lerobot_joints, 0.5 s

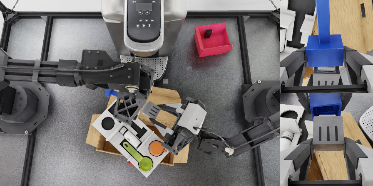R joints 30 -1 36 -83 52 116, -54 -33 202, 45 78 -43, 86 -50 -1, 37. L joints -2 15 -12 -1 88 -157, -24 26 211, 0 1 -100, 91 -42 0, 44. Camera -165 1 815, 27 2 -96, 1 -100 -2
{"right_j1.pos": 30.3, "right_j2.pos": -1.2, "right_j3.pos": 36.1, "right_j4.pos": -83.1, "right_j5.pos": 52.5, "right_j6.pos": 116.2, "right_grip.pos": 52, "left_j1.pos": -2.4, "left_j2.pos": 15.2, "left_j3.pos": -11.9, "left_j4.pos": -0.9, "left_j5.pos": 87.5, "left_j6.pos": -157.2, "left_grip.pos": 62}

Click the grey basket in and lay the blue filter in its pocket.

{"right_j1.pos": 29.3, "right_j2.pos": -0.6, "right_j3.pos": 36.2, "right_j4.pos": -85.8, "right_j5.pos": 51.8, "right_j6.pos": 117.4, "right_grip.pos": 37, "left_j1.pos": -2.4, "left_j2.pos": 15.2, "left_j3.pos": -12.1, "left_j4.pos": -0.9, "left_j5.pos": 87.6, "left_j6.pos": -157.3, "left_grip.pos": 44}
